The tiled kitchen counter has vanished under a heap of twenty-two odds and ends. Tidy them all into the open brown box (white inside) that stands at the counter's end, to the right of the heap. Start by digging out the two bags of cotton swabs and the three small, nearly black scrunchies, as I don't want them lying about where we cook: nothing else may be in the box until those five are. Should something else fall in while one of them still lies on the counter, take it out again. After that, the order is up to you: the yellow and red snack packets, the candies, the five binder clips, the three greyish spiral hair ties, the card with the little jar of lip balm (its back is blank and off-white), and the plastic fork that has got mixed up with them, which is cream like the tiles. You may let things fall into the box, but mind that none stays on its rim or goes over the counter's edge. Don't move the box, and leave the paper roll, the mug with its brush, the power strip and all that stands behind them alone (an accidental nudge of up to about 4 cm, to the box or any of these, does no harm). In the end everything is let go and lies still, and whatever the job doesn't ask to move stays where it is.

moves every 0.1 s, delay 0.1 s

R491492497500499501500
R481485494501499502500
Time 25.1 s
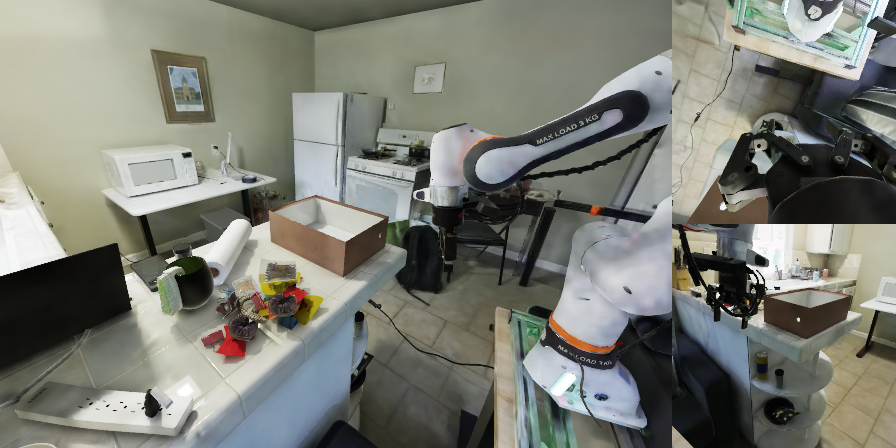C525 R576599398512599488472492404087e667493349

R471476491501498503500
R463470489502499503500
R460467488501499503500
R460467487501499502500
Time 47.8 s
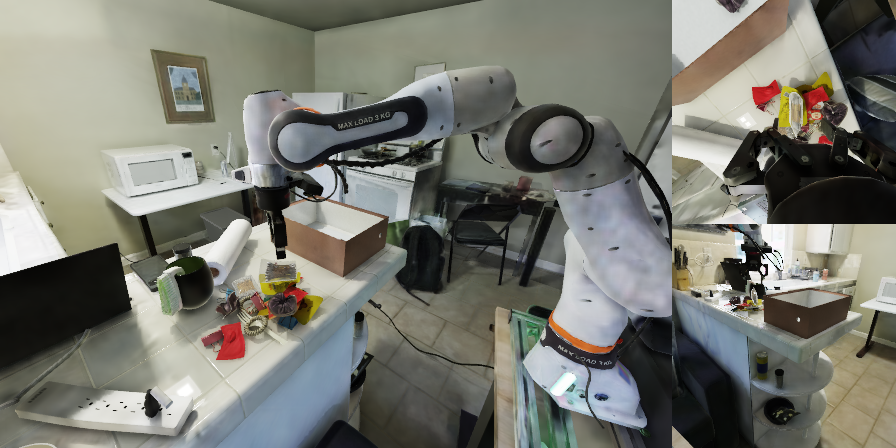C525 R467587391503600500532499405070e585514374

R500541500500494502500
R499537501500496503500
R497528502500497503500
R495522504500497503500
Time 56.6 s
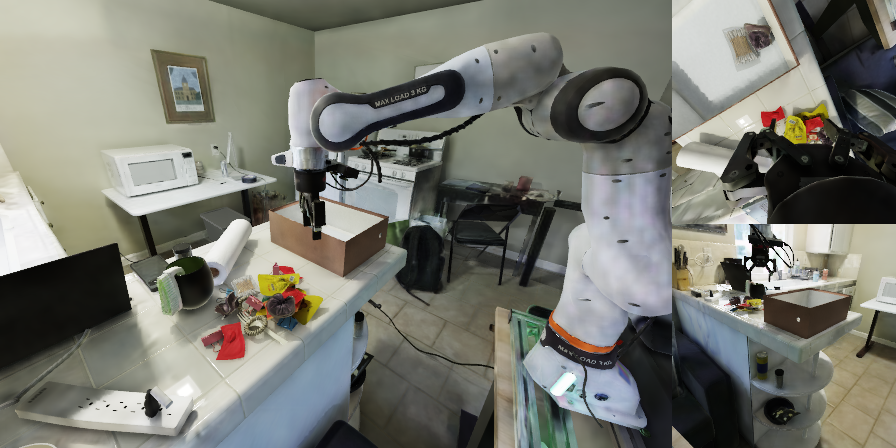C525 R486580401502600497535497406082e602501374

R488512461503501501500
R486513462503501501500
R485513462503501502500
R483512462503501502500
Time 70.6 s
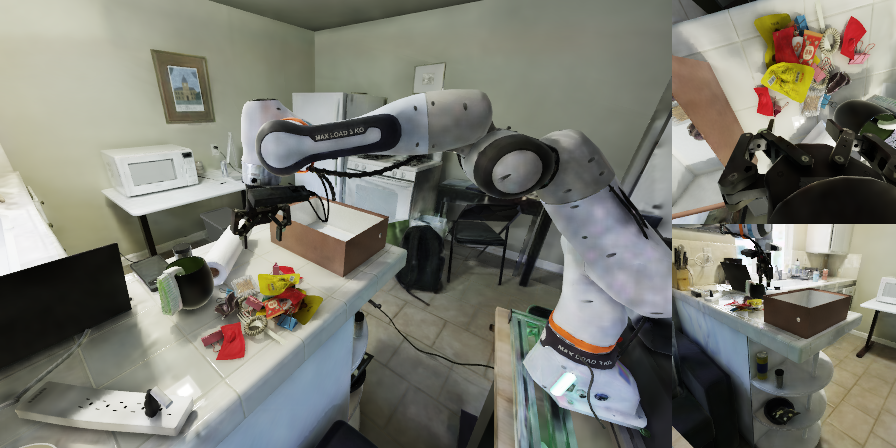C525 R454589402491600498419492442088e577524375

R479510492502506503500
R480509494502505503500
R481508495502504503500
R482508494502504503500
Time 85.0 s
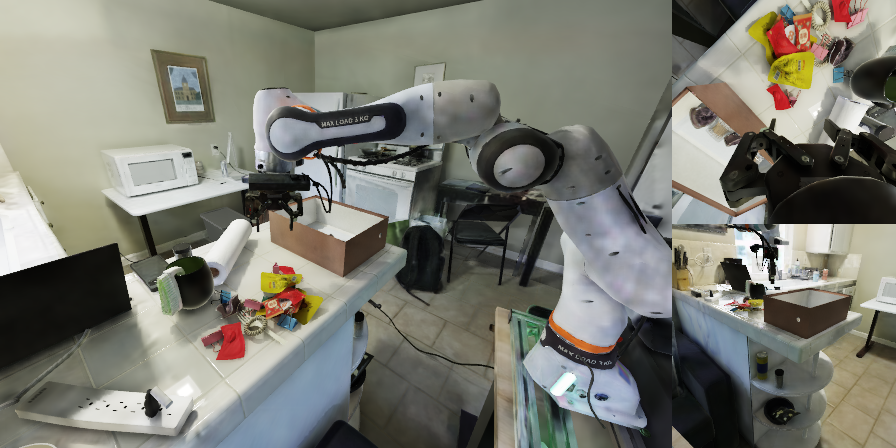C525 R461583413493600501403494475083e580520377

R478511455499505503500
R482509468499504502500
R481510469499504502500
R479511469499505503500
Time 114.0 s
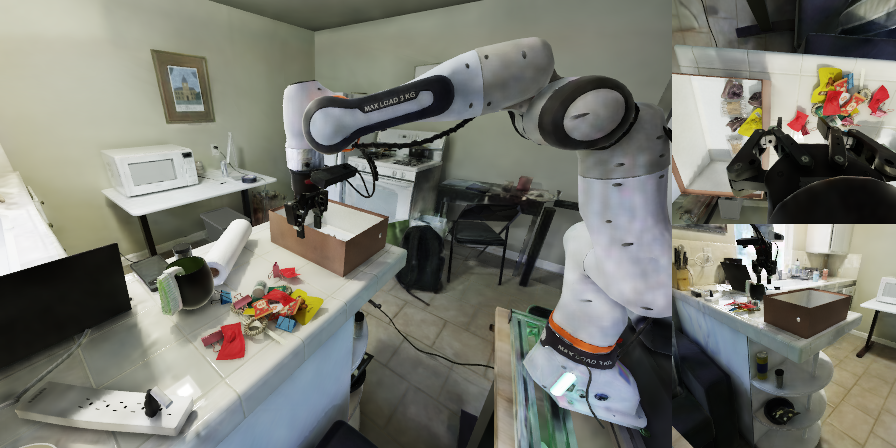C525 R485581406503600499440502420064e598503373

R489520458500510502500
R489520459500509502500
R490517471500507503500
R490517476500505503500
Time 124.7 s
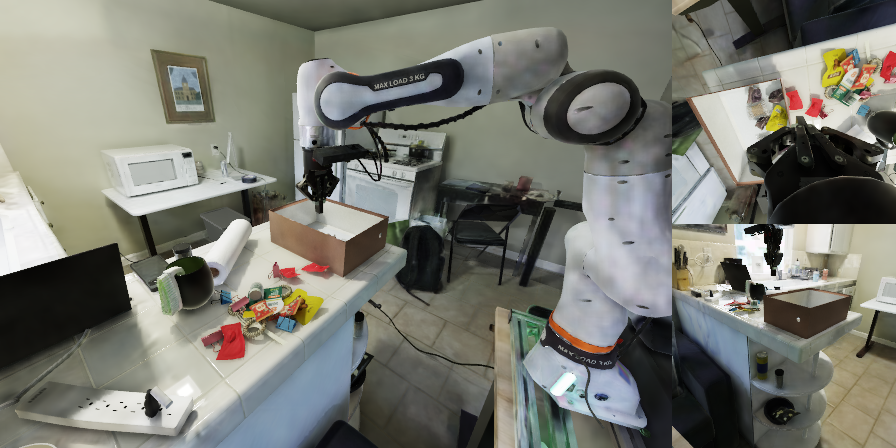C525 R491569419502600502422503438001e602500375

hold
hold
hold
hold
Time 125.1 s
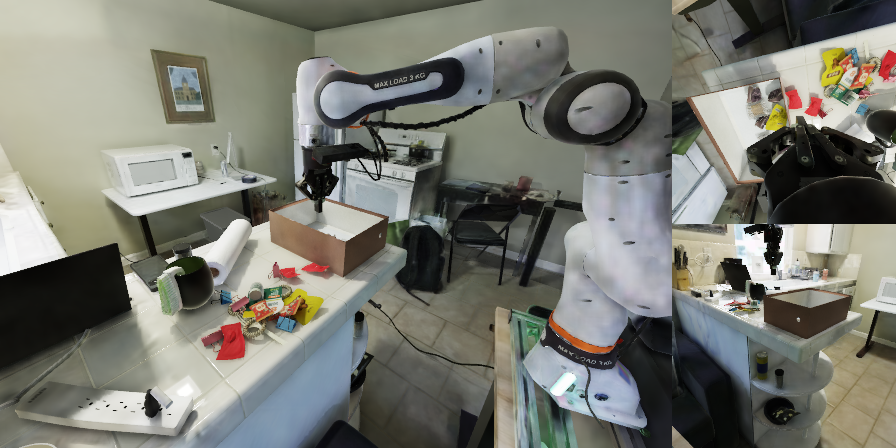C525 R491569419501600502421503438001e602500374

R498504498499492500500
R496507496499484500500
R494510495499477500540
R492513495499473500540
R492514495499471500540
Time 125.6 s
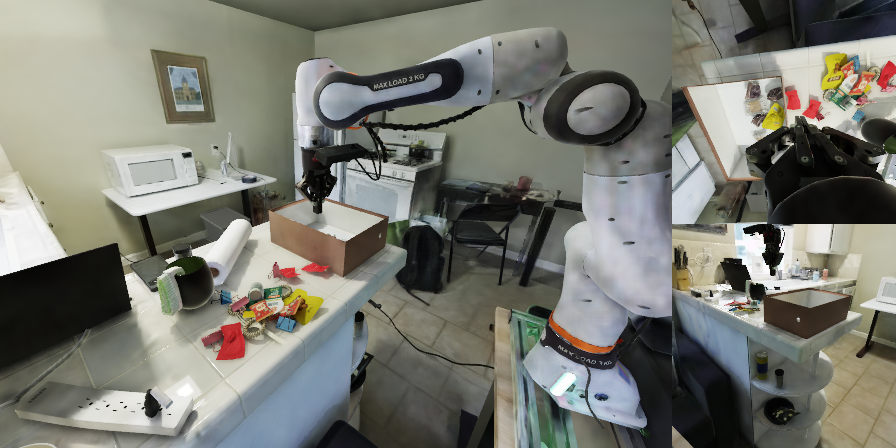C525 R490570418501600502430503429008e601501374

R492513496499471500540
R493512497499470500540
R494512498499470500540
R495511499499470501540
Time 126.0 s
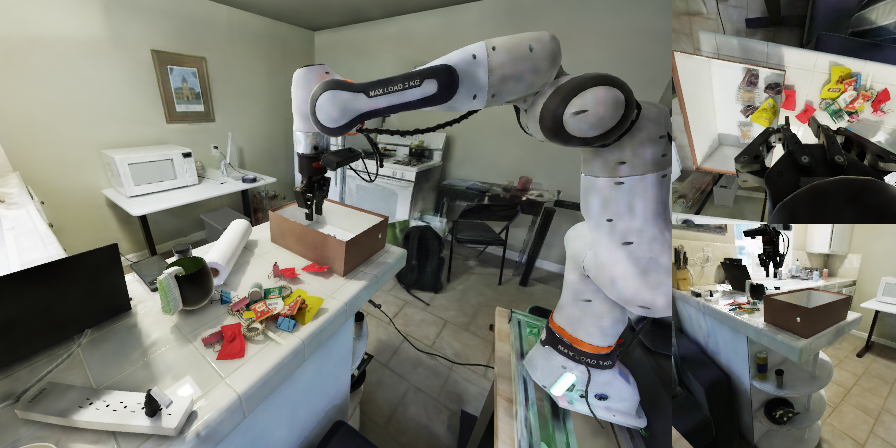C525 R487573416501600502452503412044e600502375

R495511500499470501538
R496511500500470501530
R497512499500470500521
R498513499500470500511
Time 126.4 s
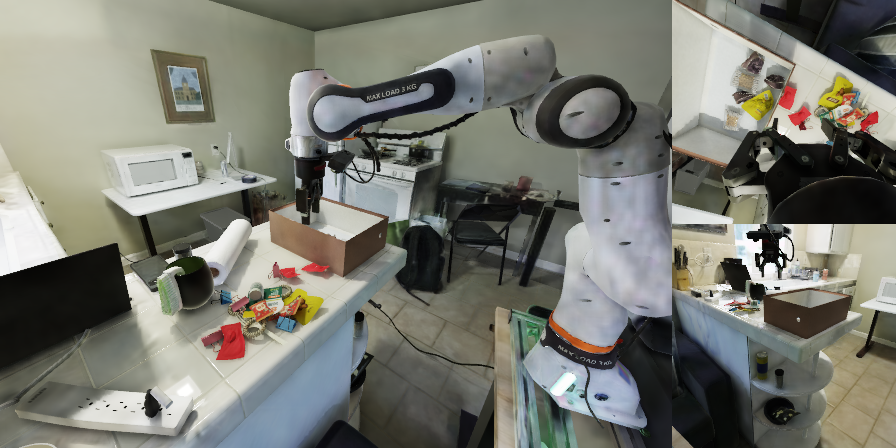C525 R485575416501600502474502403076e599502375

R498513499500470500500
R499513501500470500500
R499513501500470500500
R499513502500470500500
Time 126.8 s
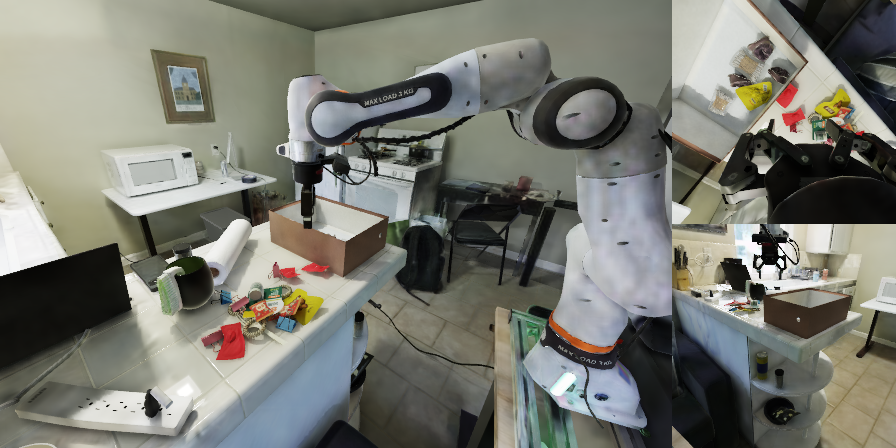C525 R484578415500600501505501400087e598503376

R499513502501470500500
R500514502501470500500
R500514502501470500500
R501514502501470500500
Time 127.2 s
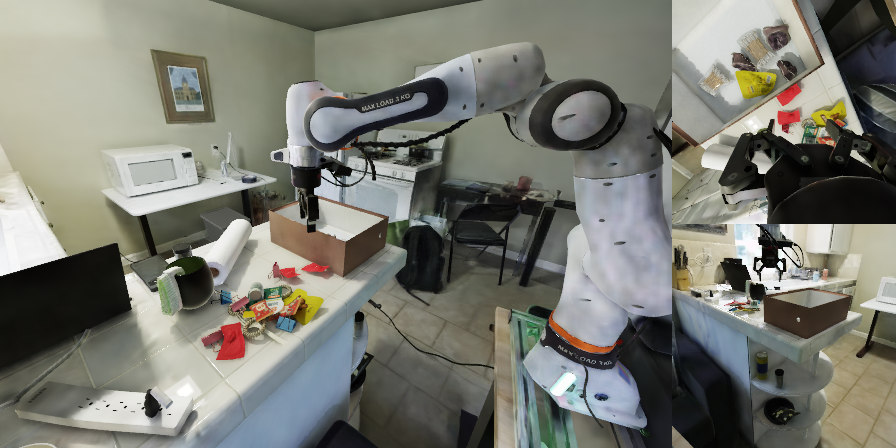C525 R483581414500600500533500405087e597504377

R501514502501470500500
R501515503501470500500
R501515503501470500500
R501517503501470500500
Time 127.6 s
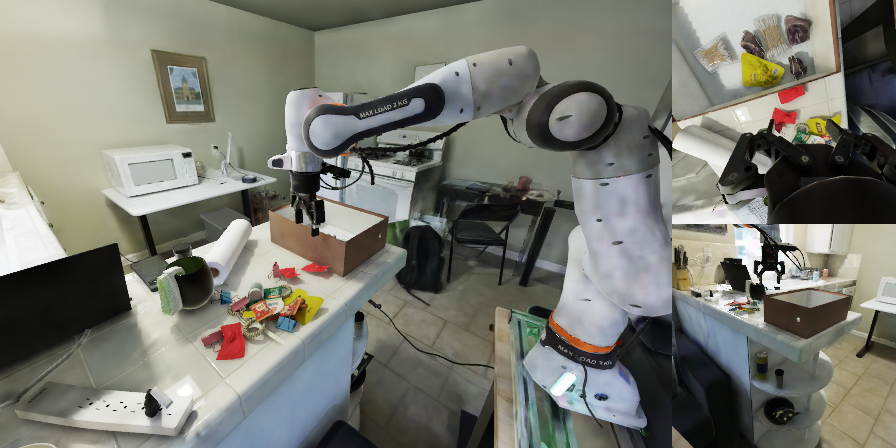C525 R482584414501600500557500418087e597505378

R501518503501470500500
R502515503501478501500
R503514504501486501500
R503513504501492501500
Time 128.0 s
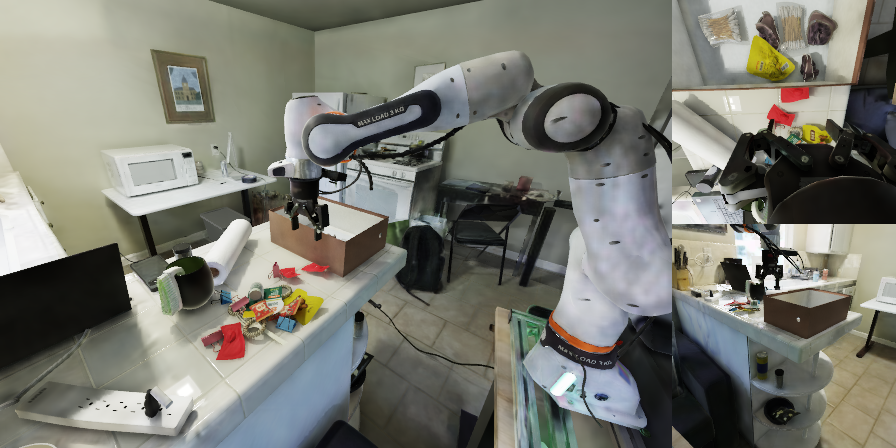C525 R482588414501600500575500434087e596505379

R504512504501494501500
R504513503501495501500
R504513503501496500500
R504513503501496500500
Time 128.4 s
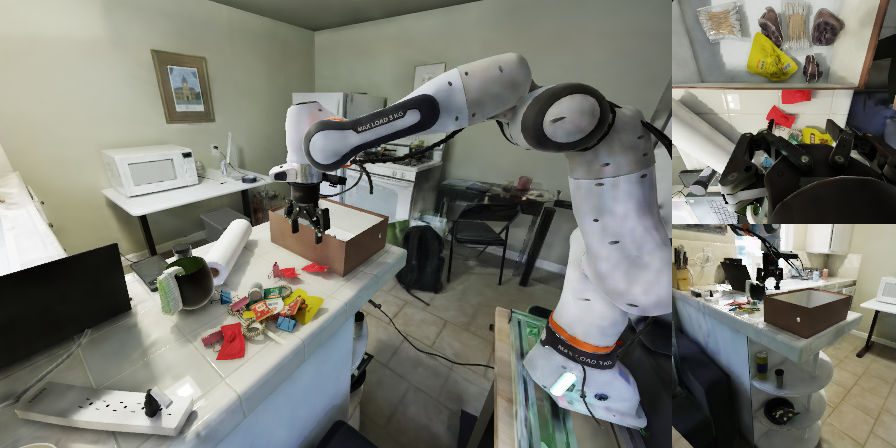C525 R482591415501600501577500436087e596506379

R503511503501497501500
R502508503501497501500
R503505503501497501500
R503503502501497501500
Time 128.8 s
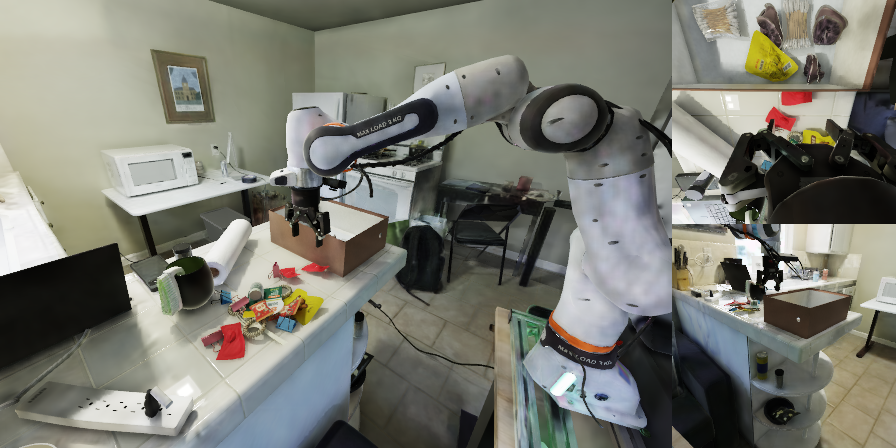C525 R482593415501600501577500436087e595506379

R503503502501497501500
R503503502501497501500
R504502502500497500500
R504501501
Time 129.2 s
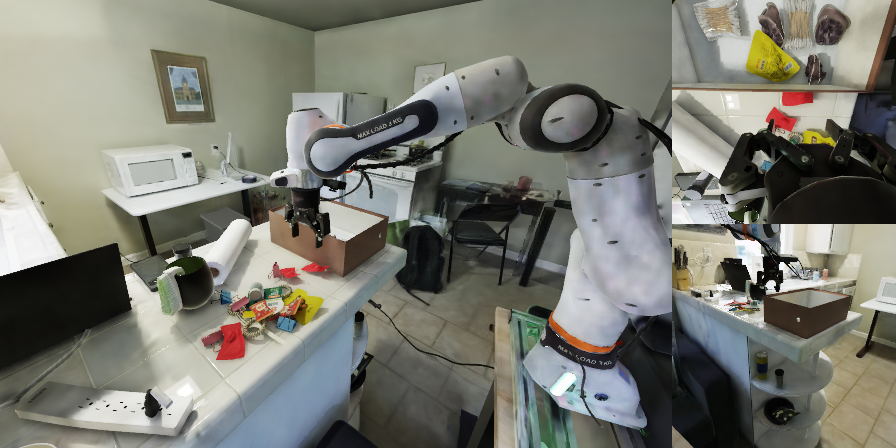C525 R482594415500600501578500437087e596506380

R503499500
R502498499
R501498499
R501498499
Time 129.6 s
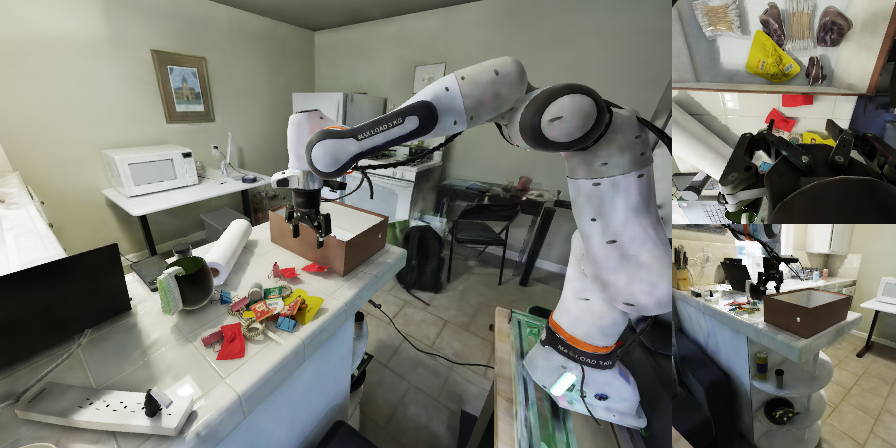C525 R482594416500600501579500438087e596506380

R502498500
R502499500
hold
hold
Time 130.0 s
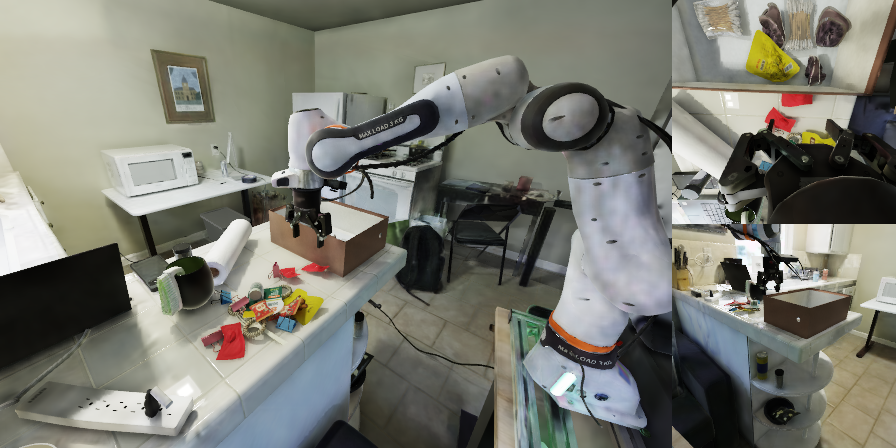C525 R483594415500600501579500438087e596505380

hold
hold
R502510503505499495500
R504520505509499489500
R505532505512499485500
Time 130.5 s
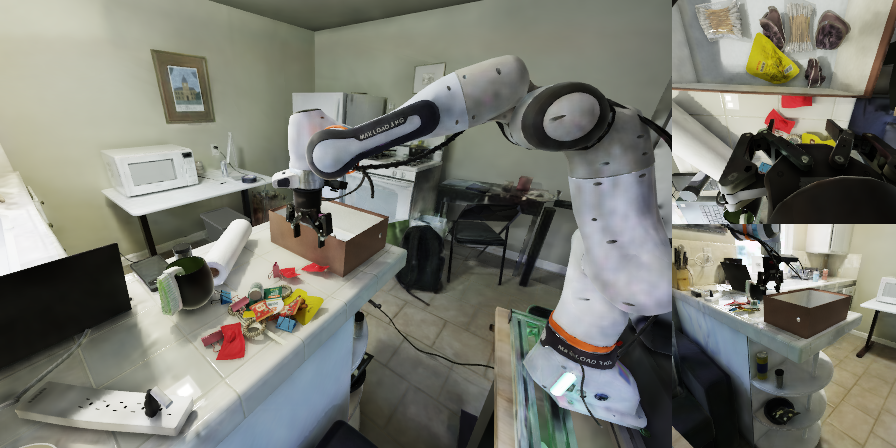C525 R484595416502600503579500439087e596506380

R503541504512500484500
R500544506508501488500
R497541508505502493500
R497534510502503496500
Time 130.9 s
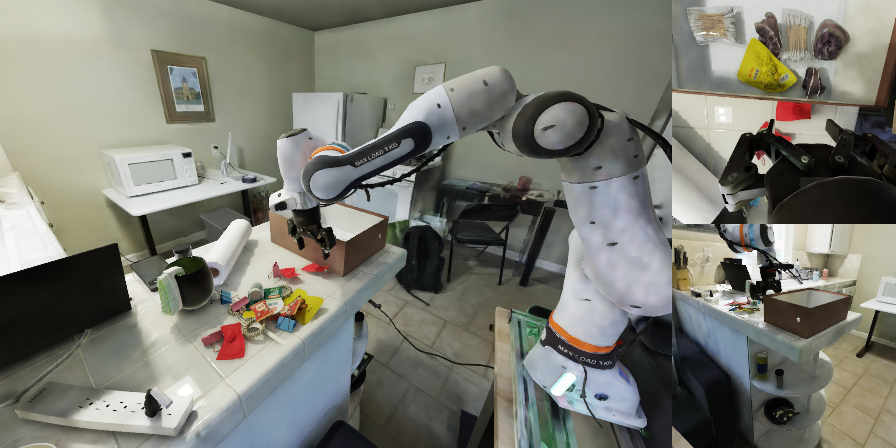C525 R487605417514598513581496442087e592509379

R495527510502503499500
R493522508502503500500
R494519505502503500500
R495518503
